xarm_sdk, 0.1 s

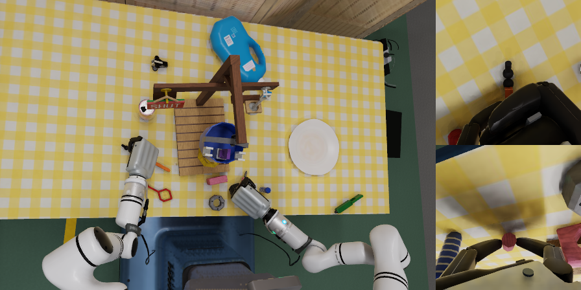R 311 -91 17, 51 -18 -84, 33 94 0, 17, tips -7 80 132, -5 121 138, -14 89 85, -32 88 81, -51 93 79. L 416 260 16, 15 21 -97, 86 -50 2, 9, tips 13 79 131, 15 114 137, 20 86 84, 37 87 77, 56 94 73. Camera 347 258 1032, 10 -25 -96, -1 -97 25
right.set_servo_cartesian([310.9, -91.4, 16.7, 180.0, 32.3, 160.7])
right.set_gripper_position(136)
right.move_thumb(-7.1, 79.7, 131.6)
right.move_index(-5.2, 120.7, 138.0)
right.move_middle(-13.9, 88.8, 85.4)
right.move_ring(-31.9, 88.2, 81.2)
right.move_little(-51.0, 93.3, 78.7)
left.set_servo_cartesian([415.8, 259.6, 15.8, 178.6, -14.5, 60.3])
left.set_gripper_position(73)
left.move_thumb(12.7, 79.4, 130.8)
left.move_index(15.5, 113.7, 136.9)
left.move_middle(20.2, 86.4, 83.8)
left.move_ring(37.4, 87.5, 77.2)
left.move_little(55.6, 94.1, 72.6)

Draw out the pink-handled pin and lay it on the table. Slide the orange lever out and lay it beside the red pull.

right.set_servo_cartesian([310.6, -91.3, 16.0, 180.0, 32.3, 160.6])
right.set_gripper_position(0)
right.move_thumb(-7.1, 79.6, 131.7)
right.move_index(-5.2, 120.6, 137.9)
left.set_servo_cartesian([414.2, 258.9, 14.5, 178.7, -14.4, 60.3])
left.set_gripper_position(0)
left.move_thumb(12.7, 79.1, 130.9)
left.move_index(15.4, 113.2, 136.7)
